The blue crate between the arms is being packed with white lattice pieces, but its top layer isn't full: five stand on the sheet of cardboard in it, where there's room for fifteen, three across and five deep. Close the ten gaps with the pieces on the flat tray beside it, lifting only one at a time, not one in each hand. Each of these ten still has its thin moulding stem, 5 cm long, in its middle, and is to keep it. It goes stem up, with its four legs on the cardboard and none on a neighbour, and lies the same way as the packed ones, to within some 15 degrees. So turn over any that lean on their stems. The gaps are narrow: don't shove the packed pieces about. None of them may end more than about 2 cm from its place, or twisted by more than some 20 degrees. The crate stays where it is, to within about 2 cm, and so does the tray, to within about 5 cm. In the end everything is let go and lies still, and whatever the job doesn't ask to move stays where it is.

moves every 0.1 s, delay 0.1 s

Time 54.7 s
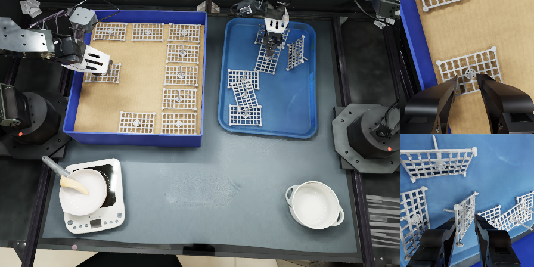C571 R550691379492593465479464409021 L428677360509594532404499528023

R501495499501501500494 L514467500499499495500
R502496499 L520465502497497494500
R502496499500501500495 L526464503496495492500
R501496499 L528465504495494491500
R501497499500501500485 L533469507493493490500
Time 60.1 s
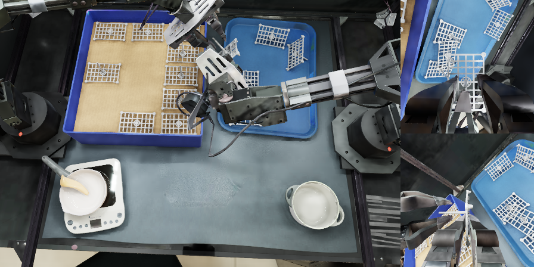C571 R515655353502556583567561457002 L511653362563578500427559465023

L501504498499500500491
L500503499499500500494
L500503498
L499503499
L499503499
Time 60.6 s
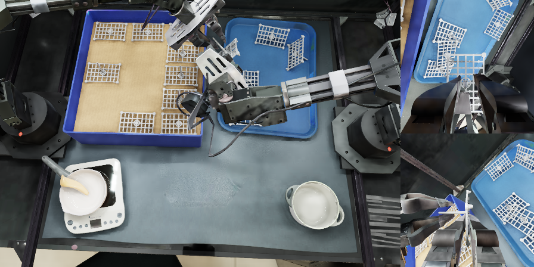C571 R515655353502556583567561457002 L512654361564577499428559464015

L499502499500500501485
L499502499500500501485
L499502500500500500495
hold
hold
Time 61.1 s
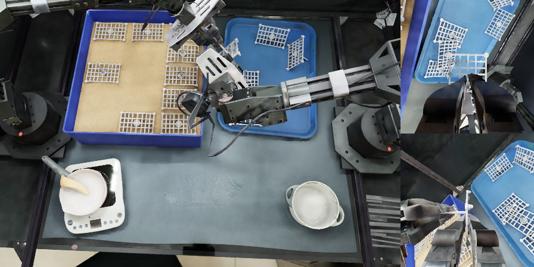C571 R515655353503556583567561457002 L511654361563577499428559464001

hold
R499499500501500500535
R499498500501500501535
R501490486500501501525
R503482473498502501506
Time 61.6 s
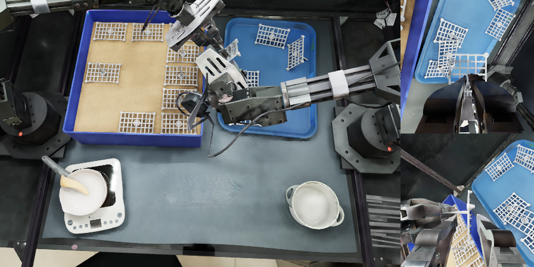C571 R515655353502555583566561457035 L511655361563577499428559464001

R521488493491507506500
R539499520484512511500
R550510549476520516500
R551518563471525519500
R548523563468527521500 L500494515
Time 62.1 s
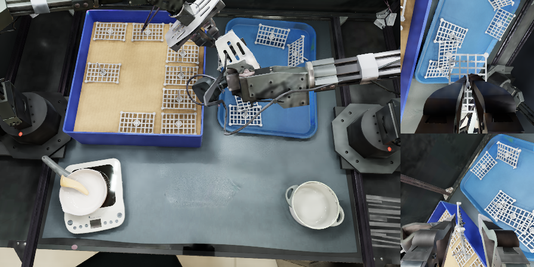C571 R528655360505575566546558432036 L511655361563577499428559464001

R546524558467527522500 L499490530
R544524556467526522500 L480488534502503500499
R542525555467526522500 L460489529505506500499
R542528555469525521500 L444492506512517501499
R540530556471524520500 L437498488517526501499
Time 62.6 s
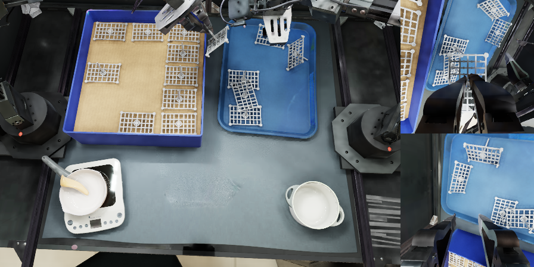C571 R547665386493597525498525403036 L500652371562578499423560478001

R531538547477519516500 L440503476520532502499
R523542540483514512500 L445506475521534503499
R508542523491507508500 L449507477522534503499
R498539510496503504500 L451507478521534504499
R496525502498501502500 L452508479521533504499
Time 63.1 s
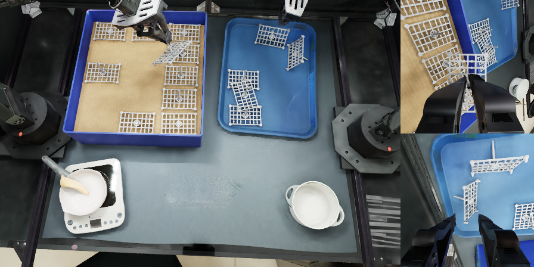C571 R557681402481598508478503403036 L476653361558581494428554542001

R498515497 L453509480522533504499
R499507495 L453509480522534504499
R500505495 L453510479522534504499
R500505495 L450511479521534504499
R499504495 L448513478521534505499
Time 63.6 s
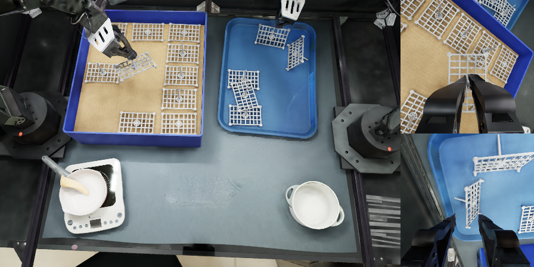C571 R557684402481598507478502403036 L453655350551586496470523593001

R500504496 L444519477521532505499
R500502497 L441525474520531505499
L452537480512520504499
L464546486505509503499
L480546493
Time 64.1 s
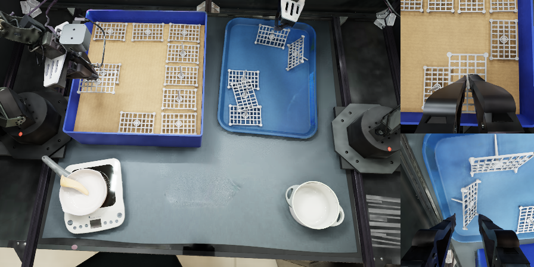C571 R556685401481598505478501403036 L432667342547588500505497600001

L491542497
L498527498497499501499
L499514499497498501499
L499507499496498502499
L500505499496498502499
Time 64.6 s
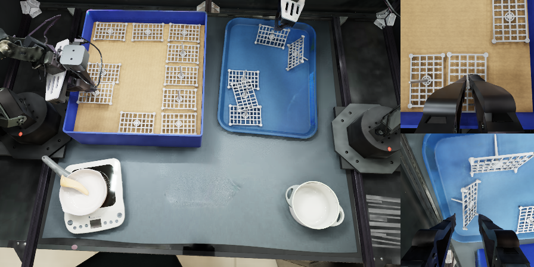C571 R556685401481598505478501403036 L431674342548588501505496600001

L500506499497499502499
L500505499497499502499
L500504499497499502499
L500502499
hold
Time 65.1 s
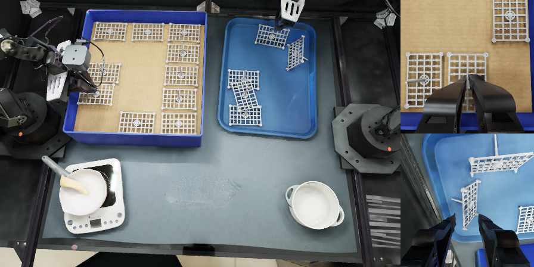C571 R556685401481598505478501403036 L430676341546589499505499600001

hold
hold
hold
R498512500 L503501502499499500499
R496522500 L505502504497499501499
R495528500 L504505503
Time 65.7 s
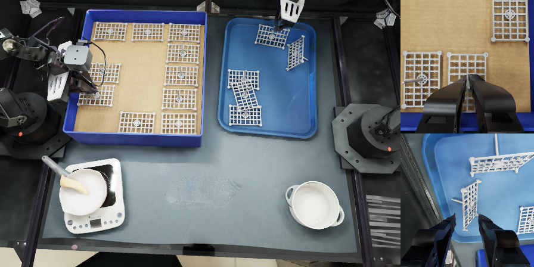C571 R556689401481598506477501403036 L431677341544590496503503600001

R494527500 L503505503
R495516500 L503505502
R497508500 L501507501
R499503500 L500506499
R499503499 L499504499
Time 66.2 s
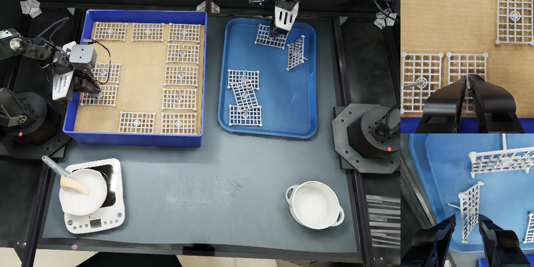C571 R555693401481598506477501403036 L432679342545589497502503600001

R499502499 L499503499
R499502499 L499503499
R499502499 L499502499
R499500496500499501493 L499502499
R499499491500500501493 L499502499
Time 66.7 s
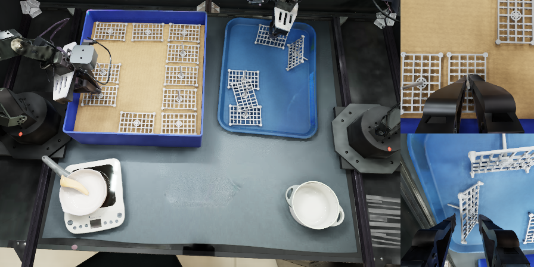C571 R555694401480598505478501402033 L432679342545589497503503600001

R498497489500500500492 L499502499
R496493489501500501495 L499501499
R496492489501500501494 L499501499500501500524
R497492489 L499500499501501500524
R497492493501501501494 L498490500500500500517
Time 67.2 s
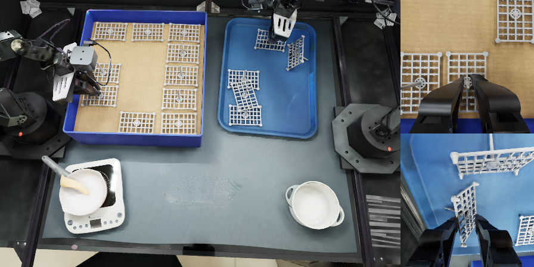C571 R554695395481598504479500402023 L432680342545589496504502600021

R498493497 L498480502
R499494500502501501494 L502471507499496499500
R500494501 L505467512499493497500
R500494502501501501495 L512466519497488497500
R500495502 L517465526495483496500
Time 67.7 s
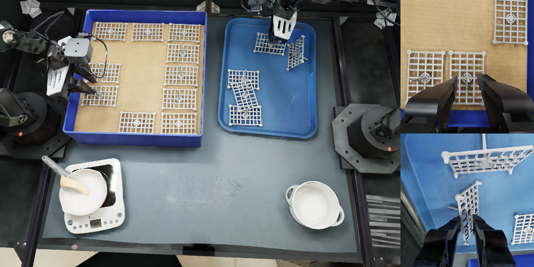C571 R553694394480598505479500402015 L431671344545589496497505600023

R500497501500501500485 L522469529492480496500
R500497502501501500486 L523471531492478496500
R500500502501500500491 L524474531491477495500
R500503501 L525475531492476495500
R501487500 L525477531492476495500
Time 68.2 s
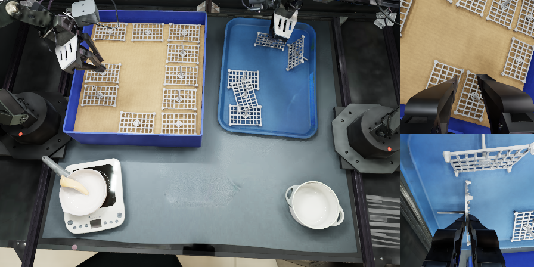C571 R553692395480598506478501402002 L440662355549587499465520591023

R501471500 L524478530492476495500
R500446501 L524478529492477495500
R499430503 L524478529492476494500
R494421502506497500498 L524478529493476494500
R490419500511493498498 L523479528493477495500
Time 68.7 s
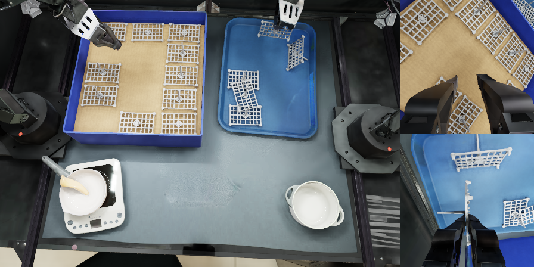C571 R553670395482598507480503402002 L449656368552585505433537564023

R469429495521486496498 L524478528493478495500
R451441490528481494498 L524477528493478495500
R435465487534476493498 L524477528493477495500
R430484486536475492498 L524476529494477495500
R430498489538474492498 L526475530494478495500
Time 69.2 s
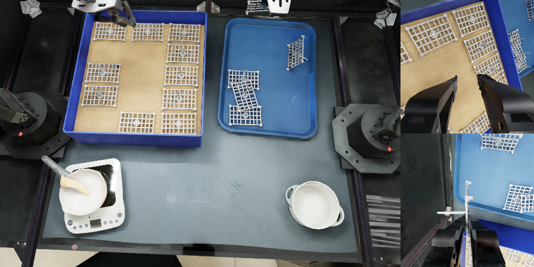C571 R534653391486591539508540409002 L457652378552585511418547532023

R431505490538474491498 L528475531494478495500
R430510490537474490498 L530476531495480495500
R429514488536475490498 L529477530496482495500
R433511488532478492498 L529479527497485496500
R436507489528481494498 L529481525498488496500
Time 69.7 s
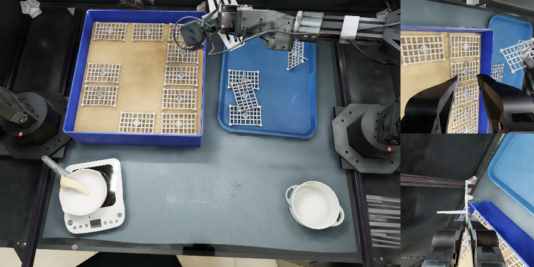C571 R501659386475561575547576454002 L470648391550585516414552496023

R447503492520487496498 L526487517500492497500
R455501493515490498498 L523491512501495497500
R474497497509495500498 L520495505503498497500
R487495500505498501498 L518497501503500497500
R495493501 L512494500503500497500
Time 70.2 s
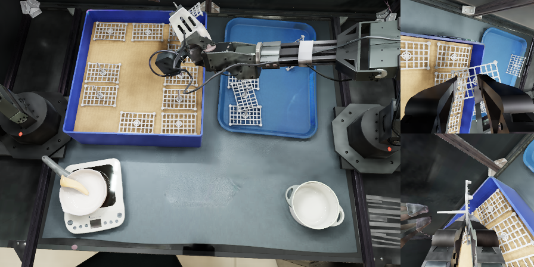C571 R488661385469550581555579472002 L477651394550585518415552489023

R497493500 L507490500503500498500
R498493500 L504487501503500498500
R497493500 L502487501503501498500
R498495500 L503486500503501497500
R499497500 L503486500503500497500
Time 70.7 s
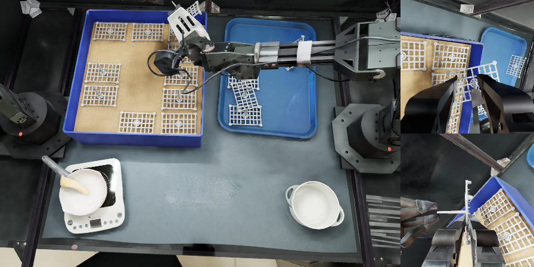C571 R487660385469549581554580473002 L478651394550585518415552489023

R499498500 L502487501503500498500
L502488500502500498500
L501492500
L500496500
hold
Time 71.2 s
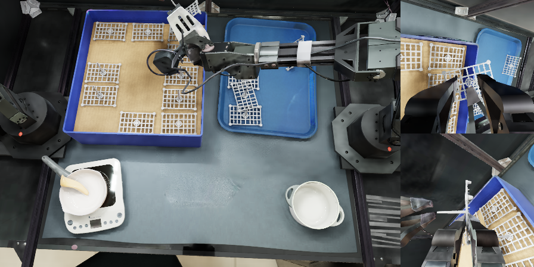C571 R487660385468549582554580473002 L479648394552583520416554491023

hold
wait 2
L506509497500501499500
L512518493501501497500
L515525491
L514529490
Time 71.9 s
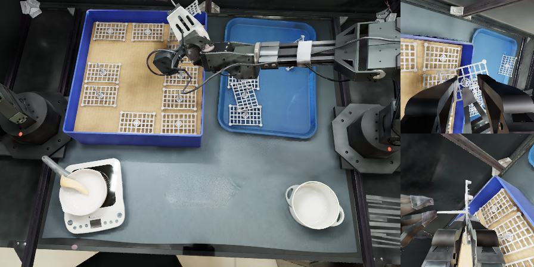C571 R487660385468548582554580473002 L483651393555581521419558492023

L508523493
L502517496
L498513498499501502492
L497512499498500502492
L497512499498500502495
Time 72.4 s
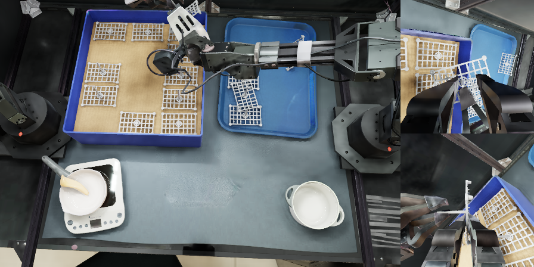C571 R487660385468548582554580474002 L485654391556581520419558492016

L498508500
L499506499
L499503500
L499501501500500501483
L500501500500500501483
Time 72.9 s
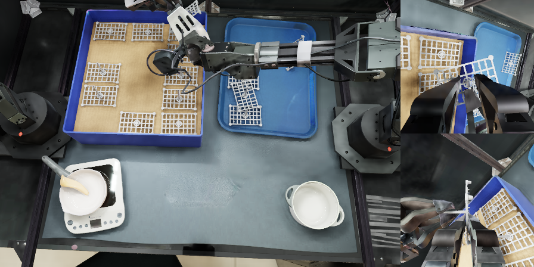C571 R487660385468548581554580473002 L484656391554582519418557492003

L500500500500500500494
hold
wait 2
R501500500500501500522
R501499499500501500522
R506493487499501501516
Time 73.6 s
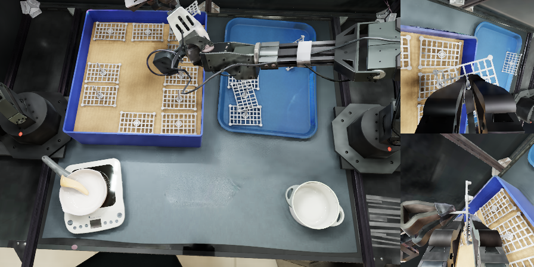C571 R488660385469548582554580473021 L484656391554582519418556492001

R511486474498501501500
R530486469491510508500 L486502502
R547491471485518513500 L472506503501500501499
R556501484480525517500 L451503496507504508499
R558508495477528518500 L436500487512508516499
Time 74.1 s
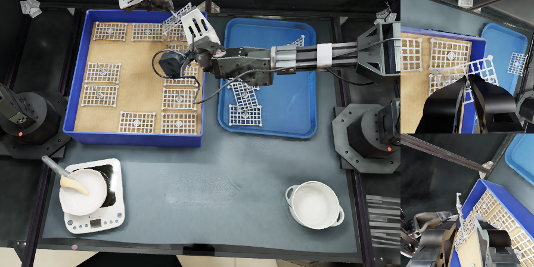C571 R500655375477556580534581453023 L475659392551584520415553494001

R555513502476529518500 L428499480517513525499
R553515507476531518500 L424501477521516531499
R551516508476531519500 L424507476521517532499
R548517507476530519500 L425512476520517530499
R545517506476530519500 L439527482514511521499
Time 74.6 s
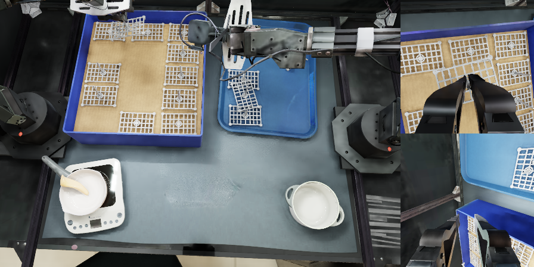C571 R521660376489576564482562424023 L443660383521590538404512523001

R543517505476530519500 L454539487508507513499
R542517505476530519500 L474543494503503506499
R541517504476530519500 L488540498
R541517504475530519500 L496526500
R541518504475530520500 L498514500
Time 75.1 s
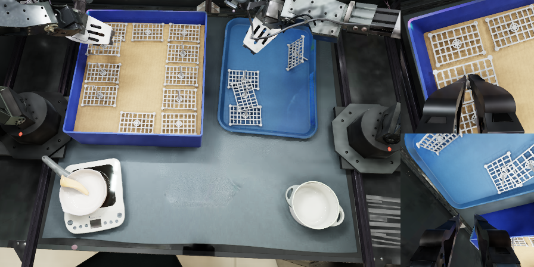C571 R539665378487591540433522429023 L431674380514589543405500530001

R541518504475531520500 L499506500
R541517504476531520500 L499504500
R543518504476531520500 L499503500
R545519505476530520500 L499503500
R548521506475530521500 L499503500
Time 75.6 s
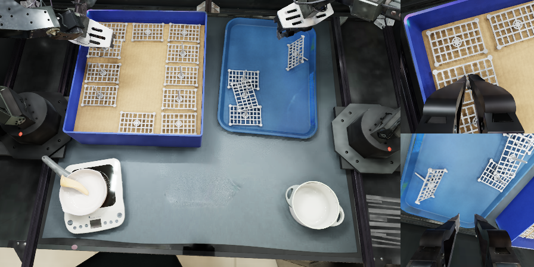C571 R558670380470594517408477467023 L431675380514589543405500530001

R551523506475531521500 L499502500
R549527506479527517500
R545530506483522514500
R525535502489512509500
R509539499493506505500
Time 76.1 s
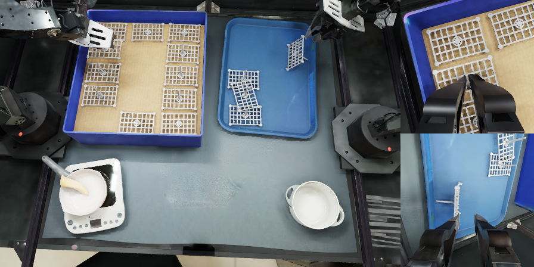C571 R579679384452587509413452509023 L431675380514589543405500530001

R499528497496502502500
R499518496496501501500
R499511496497500500500
R500510495
R500509495
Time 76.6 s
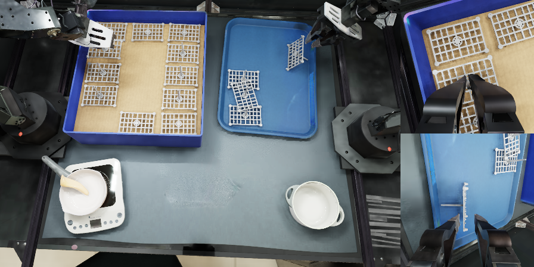C571 R578683384451587508414450511023 L431675380514589543405500530001

R500509495
R499507496
R499504498
R499501499
R499501498
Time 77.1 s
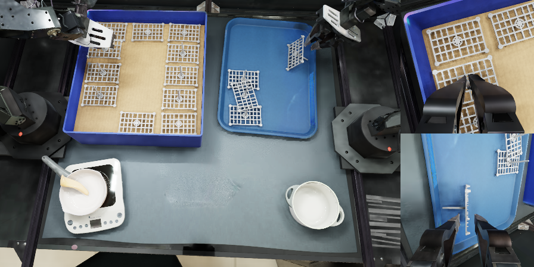C571 R578686383451587506414451512023 L431675380514589543405500530001

hold
hold
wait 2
R494509502 L500505501500500498499
R489519502 L501509501501501497499
R487523502 L500512501
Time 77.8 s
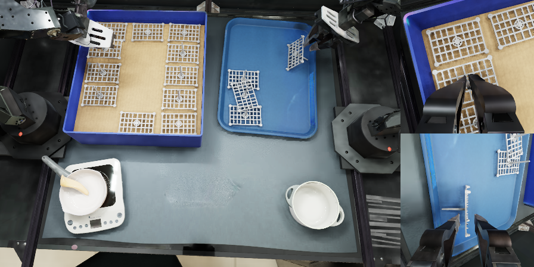C571 R576688383451587506414451511023 L431676380515589544405502530001

R488521501 L500512500
R493513501 L500508500
R497506501 L500504499
L500502499
L499502499
